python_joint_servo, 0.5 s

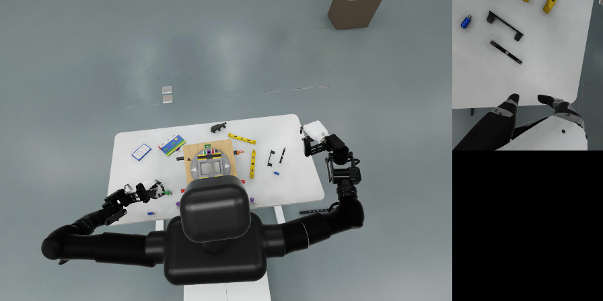R joints 31 -60 65 68 -116 17 25, 488 -445 174, 29 23 -93, 94 15 32, 26, tips -3 143 198, -3 171 212, -19 118 166, -41 123 160, -62 131 156. L joints -44 80 0 -105 61 5 -15, 298 253 51, -11 -76 -64, 99 -8 -8, 7, tips 13 126 199, 15 155 214, 27 115 170, 49 119 164, 70 124 158. Camera -108 -35 1151, 49 -3 -87, -8 -100 -1
right.servo_j([0.534, -1.041, 1.134, 1.187, -2.028, 0.289, 0.433])
right.gripper.move(0.026)
right.move_thumb(-0.003, 0.143, 0.198)
right.move_index(-0.003, 0.171, 0.212)
right.move_middle(-0.019, 0.118, 0.166)
right.move_ring(-0.041, 0.123, 0.160)
right.move_little(-0.062, 0.131, 0.156)
left.servo_j([-0.767, 1.403, 0.005, -1.835, 1.058, 0.095, -0.257])
left.gripper.move(0.007)
left.move_thumb(0.013, 0.126, 0.199)
left.move_index(0.015, 0.155, 0.214)
left.move_middle(0.027, 0.115, 0.170)
left.move_ring(0.049, 0.119, 0.164)
left.move_little(0.070, 0.124, 0.158)

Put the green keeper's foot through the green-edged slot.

right.gripper.move(0.030)
left.servo_j([-0.095, 1.346, -0.779, -1.824, 1.157, -0.055, -0.199])
left.gripper.move(0.000)
